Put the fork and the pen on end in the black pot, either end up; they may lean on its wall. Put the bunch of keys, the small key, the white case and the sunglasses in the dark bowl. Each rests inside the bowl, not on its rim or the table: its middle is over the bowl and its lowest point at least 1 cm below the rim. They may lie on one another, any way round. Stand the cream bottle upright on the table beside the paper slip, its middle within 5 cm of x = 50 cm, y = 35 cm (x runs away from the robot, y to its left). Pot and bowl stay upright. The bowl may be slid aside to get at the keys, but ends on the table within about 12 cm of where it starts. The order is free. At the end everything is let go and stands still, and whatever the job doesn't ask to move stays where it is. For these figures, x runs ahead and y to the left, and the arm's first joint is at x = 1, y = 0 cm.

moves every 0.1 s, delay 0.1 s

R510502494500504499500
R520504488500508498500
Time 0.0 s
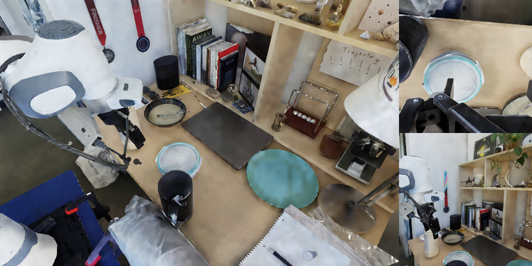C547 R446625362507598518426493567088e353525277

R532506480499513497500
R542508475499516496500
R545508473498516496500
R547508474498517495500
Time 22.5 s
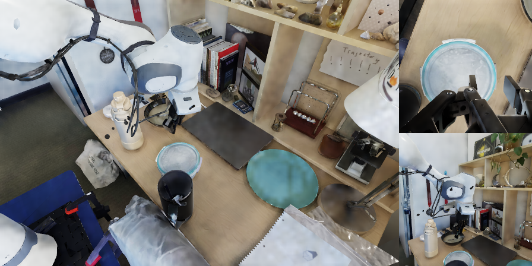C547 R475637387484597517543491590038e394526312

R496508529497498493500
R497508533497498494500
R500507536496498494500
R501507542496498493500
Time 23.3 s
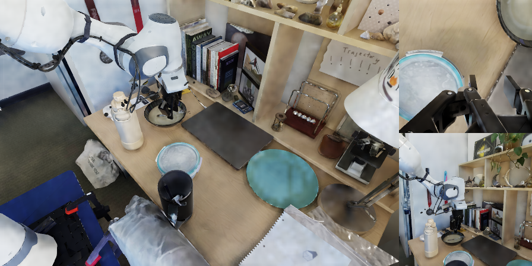C547 R471640408498599511538491592038e397529320

R499509534497498494500
R496511536497498493500
R496513536496497491500
R495514541495497489500
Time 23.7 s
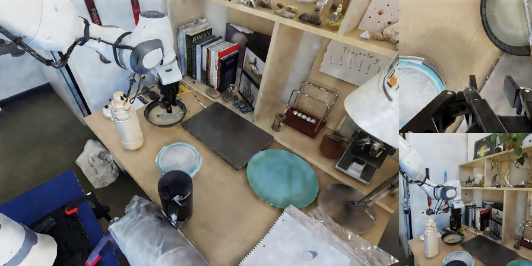C547 R469642419506600508535491593038e398532326

R496512532496497492500
R494514533496497491500
R495516532495497489500
R493518535494497487500
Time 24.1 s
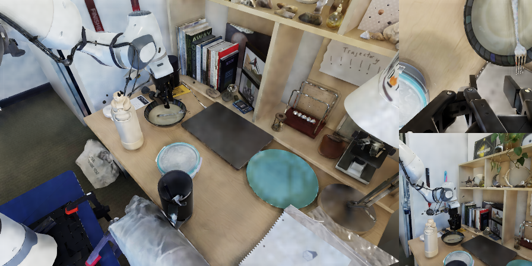C547 R465646430515599504531491595038e398535333

R487522538493496485500
R484525539492495484500
R487523533493496485500
R486524529492496484500
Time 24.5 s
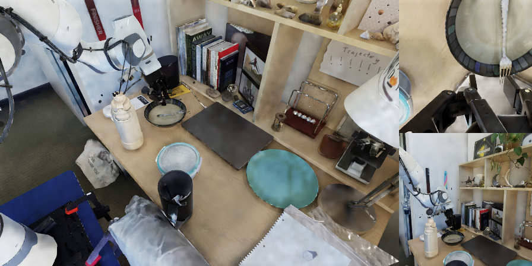C547 R458652443532595499525493597038e395541343

R487523525491496483500
R489520519491497485500
R489518515492497486500
R492515511492498488500
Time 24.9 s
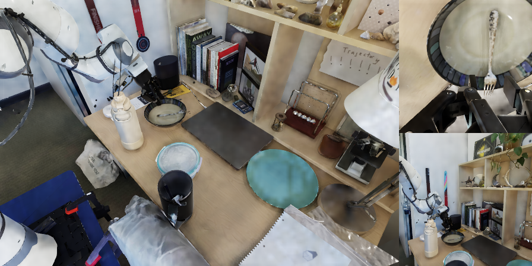C547 R452658450546589496519494598038e391546351

R495513508493498489500
R496511505493499490500
R498509503494499492500
R499507501495499493500
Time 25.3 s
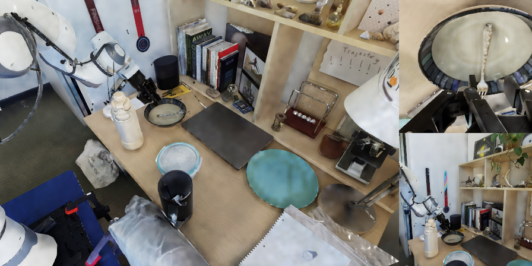C547 R448663453555583494516497599038e387550356

R500506500495499494500
R500505499495500494500
R500505499495500495500
R499506500495500495500
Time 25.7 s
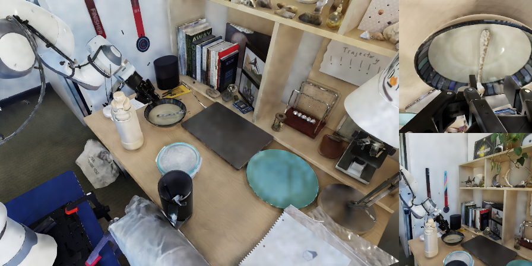C547 R446664455560580493514498599038e385553359

R501505499496500496500
R502503497497500497500
R504501495497501498500
R505500494497501498500
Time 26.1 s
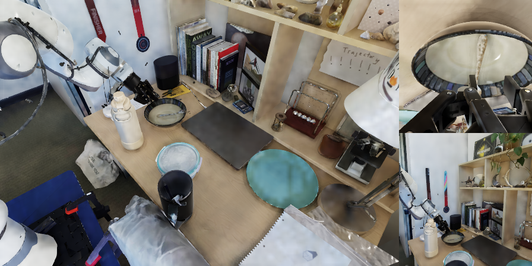C547 R445666456562578493513499599038e384554360

R505500494497501498500
R504500494497501499500
R504501493497501499500
R503501493497501499500
R503501493497501499500
R503501493497501499500
R503501493497501499500
R503500493
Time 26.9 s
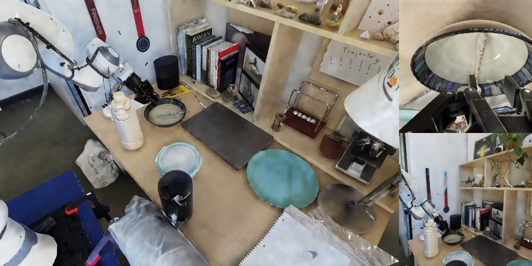C547 R446666456563578492514499599038e384555361

R503500495
R502500497
R501500498
hold
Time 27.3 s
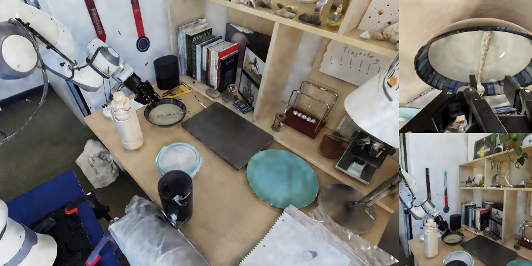C547 R446666455563577491515500599038e384555361

hold
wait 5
R503510500
R506520499
R510531499
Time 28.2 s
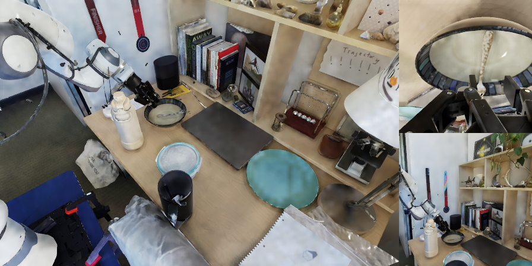C547 R446667455564577490515501599038e384555361

R513538499501501501500
R513538502
R511535504503501501500
R510529505504500501500
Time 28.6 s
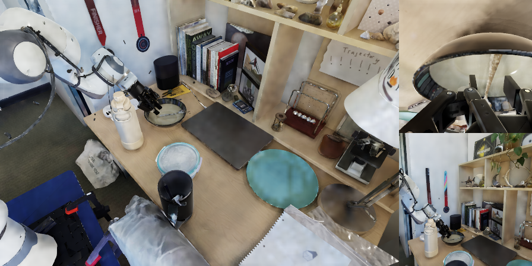C547 R449676453564576487515504599038e385560364

R508525506504500501500
R506517506504500501462
R505510505504500501462
R504505505504500501466
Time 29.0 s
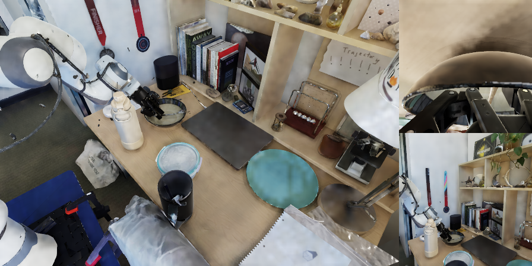C547 R450683453564576487516504599030e386564367

R503503505504500501475
R503502504504500501484
R503503504504500501486
R503503504504500501486
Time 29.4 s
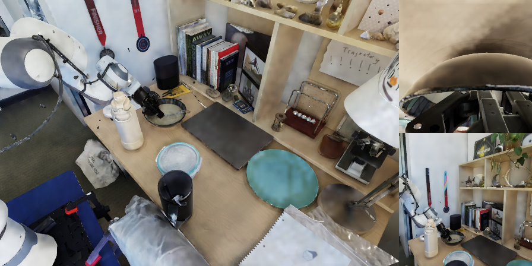C547 R451683453564576487516503599014e386565367

R503503504503500501486
R503503503503500501490
R503502503503500501490
R502502503503500501490
R502502503503500501490
R502493503503500501490
R502483503503500501490
R502467502503500501490
R501453500503500502490
R500450497
R499453493
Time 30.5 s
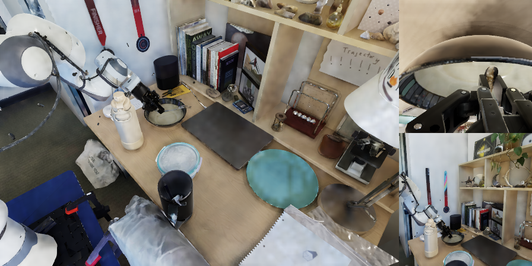C547 R452676456565575489516500599014e386563366

R496470489499500503490
R493485487499500504490
R492496486499500505490
R492500487499500505490
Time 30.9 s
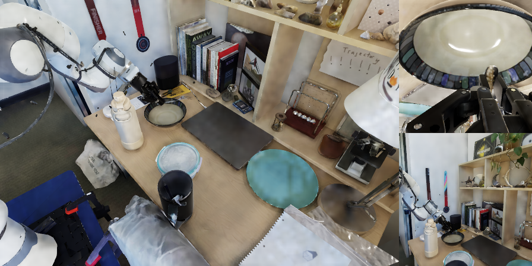C547 R453666457566574490515499599014e385558363

R492500488499500505490
R492498489499500504490
R492498490500500504490
R492497490500500504490
R492497490500500504490
R492497490500500504490
R492497491500500504490
R492497491500500504490
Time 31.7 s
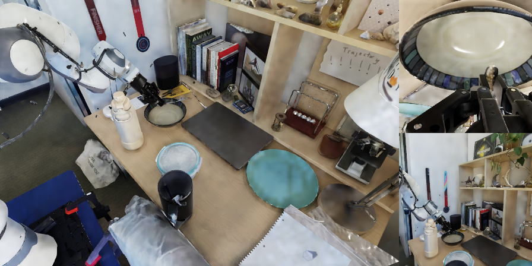C547 R453667456566575490515500599014e385558363

R493497492500500504490
R494498492500500504490
R494499493500500504490
R494500493500500504490
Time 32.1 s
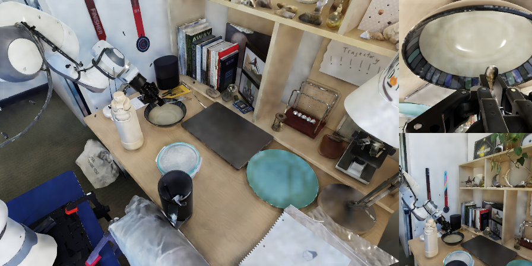C547 R452666456565575490515500599014e385557362

R494500493500500504490
R495500493500500504490
R495499494500500504490
R496499495
R497499496
R497500496
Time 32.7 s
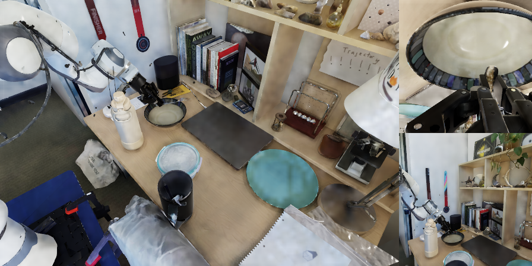C547 R452666455564576489516501599014e385556362

R497500497
R497500497
R497500497
R501493491501499506490
R505486486501499510490
R513473476502498517490
R518462469503497523490
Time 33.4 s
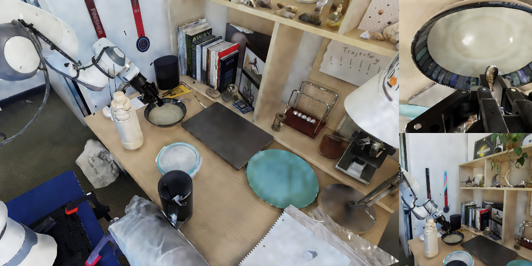C547 R453664453561578488516503599014e386554360

R521455461504496527490
R519451456505496528490
R514452453505495528490
R510454451505495527490
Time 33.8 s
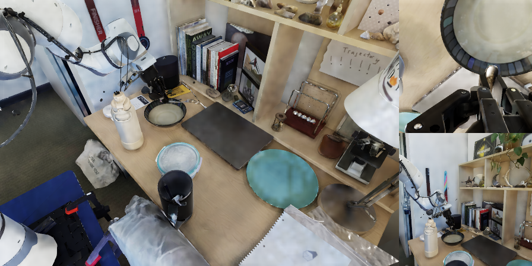C547 R462650442536593490513505599014e394544347

R505457447504495527490
R502457444503496527490
R500458442503496527490
R499458441503496527490
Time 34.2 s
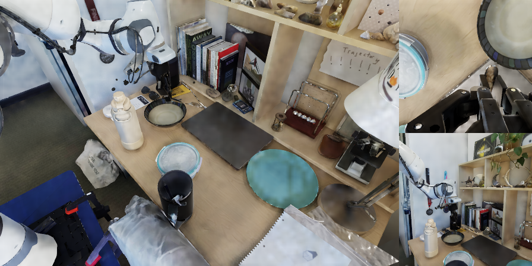C547 R466638428513599493508506599014e398536335

R497458439504496527490
R497458438504497527490
R497463445504497523490
R498468453503498520490
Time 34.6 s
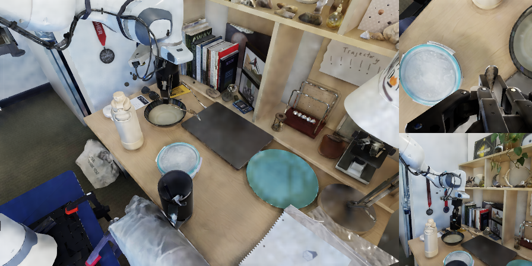C547 R466626408485599493502507600014e399532325

R499472459503498517490
R500481473502499512490
R502482473503499512490
R503482469502499513490
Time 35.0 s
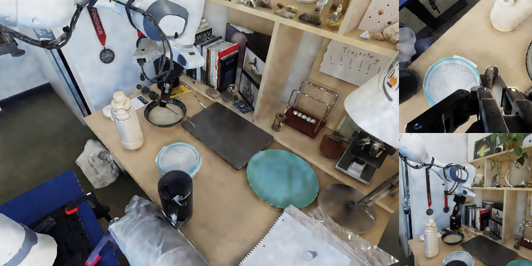C547 R465619395469595493498507600014e400530320

R504479463503500514490
R507482471502501511490
R508483469503501511490
R507483466502500512490
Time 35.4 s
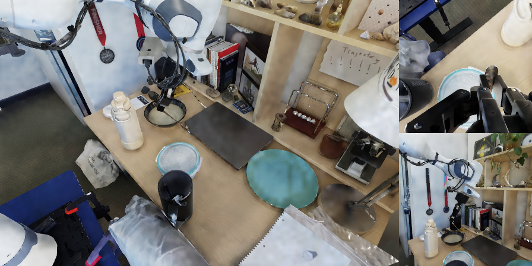C547 R465614385457590493496506600014e401530318

R507482462502500513490
R509486471502500510490
R511488470502501510490
R511490468502500511490
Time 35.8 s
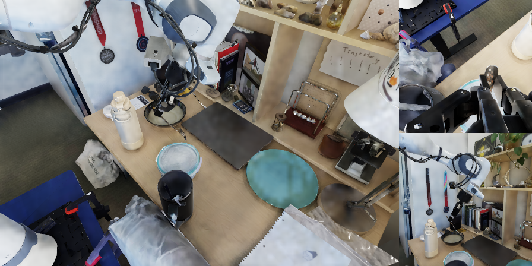C547 R465609373447584493494505600014e403530315

R512490462502500513490
R513493471502501510490
R515494469502501510490
R515495467502501510490
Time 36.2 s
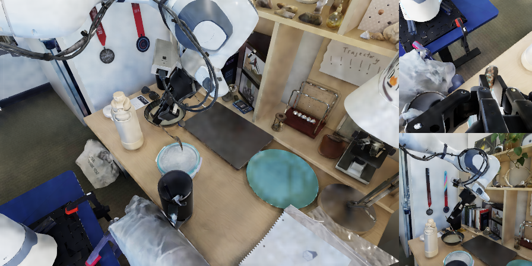C547 R466606361437578493492503600014e407532313

R515494461501500511490
R516496470501501509490
R517499467501501508490
R518501464500500508490
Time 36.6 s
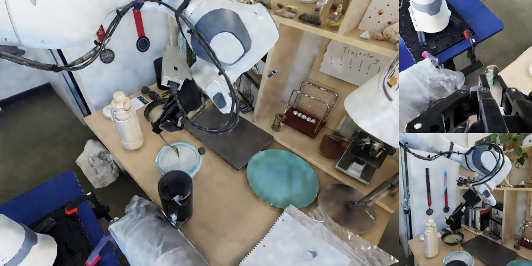C547 R467604351430571493492501600014e410533312

R519501457500500509490
R518502465499500507490
R517517471498500505490
R516530477498499504490
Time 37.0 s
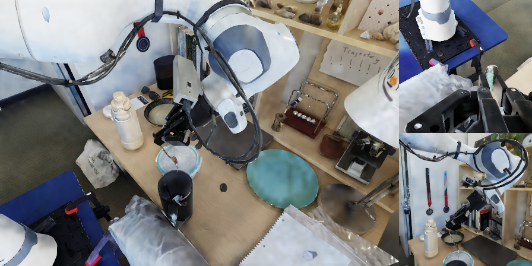C547 R470604341424565495492498600014e415536311

R513532482498498503490
R512540486498499502490
R511547490
R510542492497500498490
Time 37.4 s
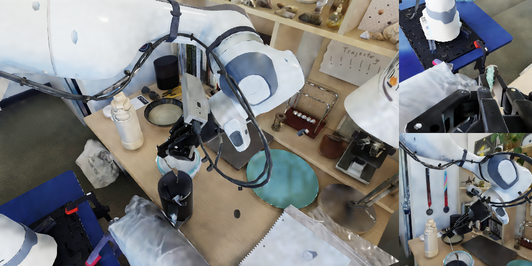C547 R472613338421561494491498600014e420539311

R508546493497500498490
R508548493498500497490
R507542493498500497490
R507543493498500497490
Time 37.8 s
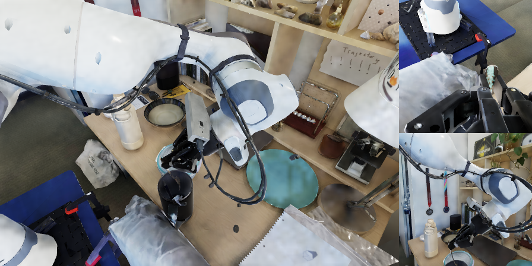C547 R472623338421561494491498600014e422541312

R507542493498500497490
R507540493498500497490
R506531493497500497490
R506528493497499497490
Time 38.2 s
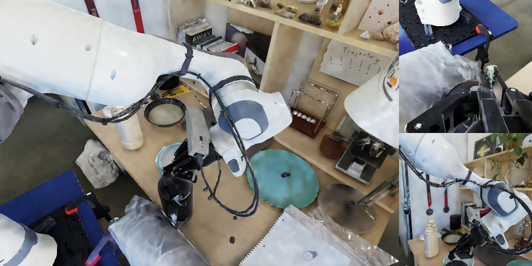C547 R472633338421561495492498600014e424543313

R507525493497499497490
R507523493498499497490
R507522494498499497490
R507521494498499497490
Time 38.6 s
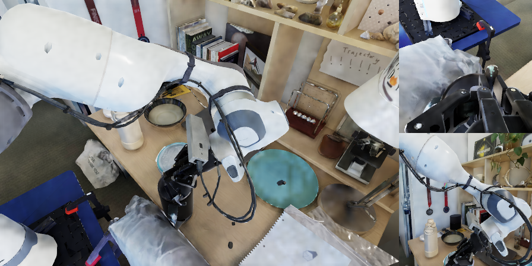C547 R472639337421561494491498600014e425544313

R507520494497500497490
R507519494497500497490
R507519494497500497490
R507517494497499497490
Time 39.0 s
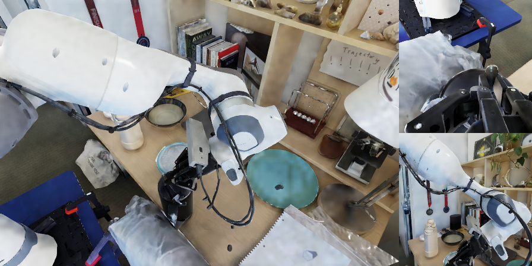C547 R472641337421561494491498600014e426545313

R507514494498499497490
R507512494498499497490
R507510494498499497514
R507510494497500497511
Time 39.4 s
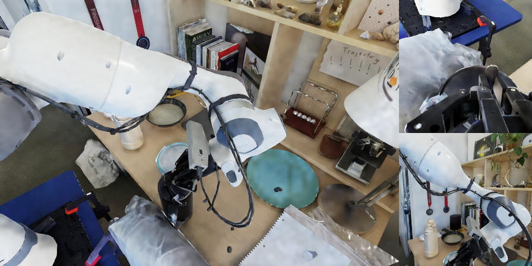C547 R472643337421561494491498600014e426546313

R507510494497500497511
R507510494497500497500
R507510494497500497500
R507510494497500497500
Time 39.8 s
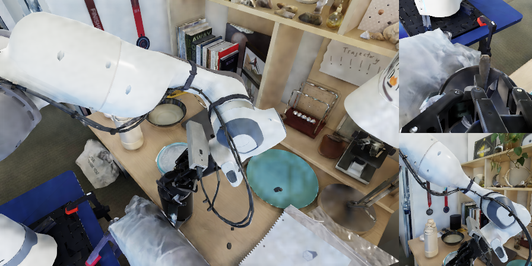C547 R472643337421561494491498600025e426546313

R506508495497500498500
R504506496
R502503498
R502501500
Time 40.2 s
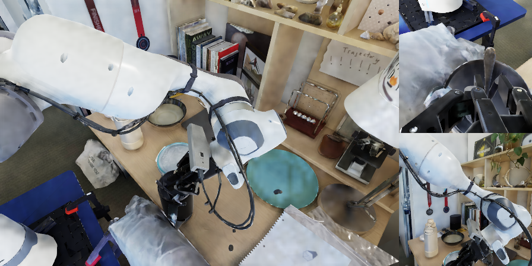C547 R473645336422562493491499600025e427546314

hold
hold
hold
hold
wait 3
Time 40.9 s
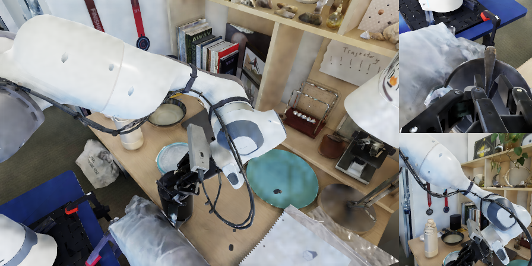C547 R473645336422562493491500600025e427546314

hold
hold
hold
R506488501
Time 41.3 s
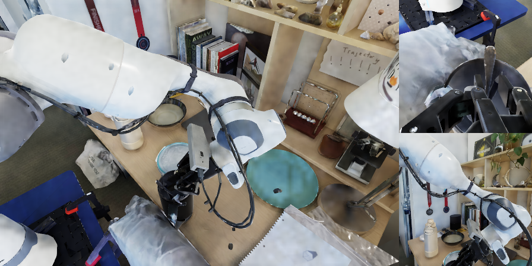C547 R474645336422563493491501600025e427546314

R510477501
R511468516502498495500
R509464531504496490500
R501472543506495487500
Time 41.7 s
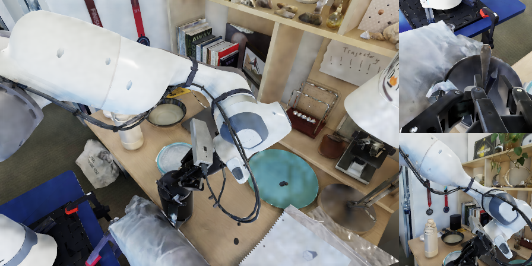C547 R477641338425566493490500600025e426546314

R494483551506495484500
R489493551507496484500
R484501549507496485500
R481504547508497486500
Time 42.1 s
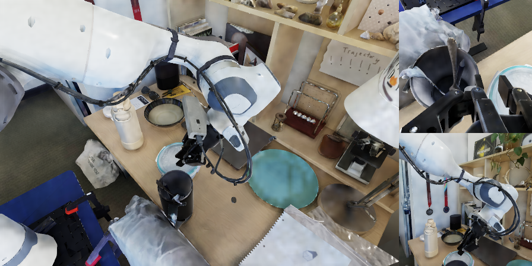C547 R479636353437578491483497599025e419541317

R480505546508497487500
R481502534507499491500
R481502535506499491500
R482502537507499491500
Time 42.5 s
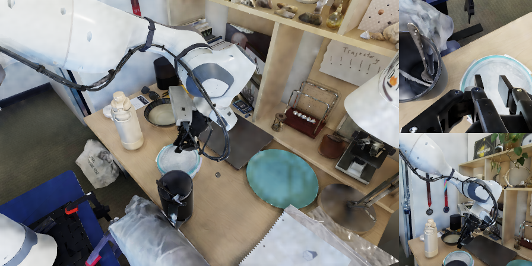C547 R477638366449586493477495597025e413537318

R482504543507499489500
R482502535506499492500
R482502536505499492516
R483503537506499492516
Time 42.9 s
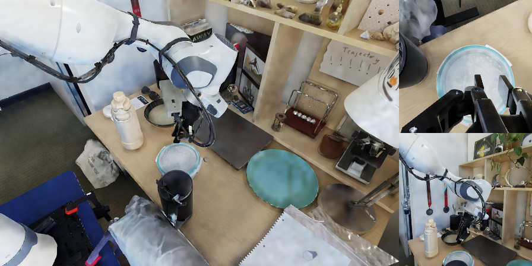C547 R475640378459591495473493596027e409535320

R484504542506499491512
R484503533505500494500
R484503534504500494500
R485504535504499493500
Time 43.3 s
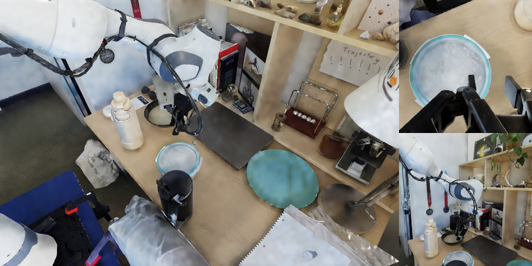C547 R472642390467594498470491595041e406534322

R486505540505499492500
R486505531504499494500
R487506531503499495500
R489507533502499494500
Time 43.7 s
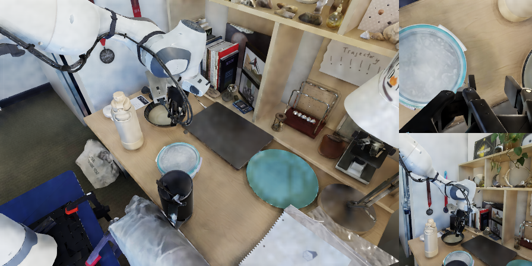C547 R469643403475597502468489594041e404534325

R490509538502498493500
R491510531502498495500
R492511534501498495500
R494511536502499495500
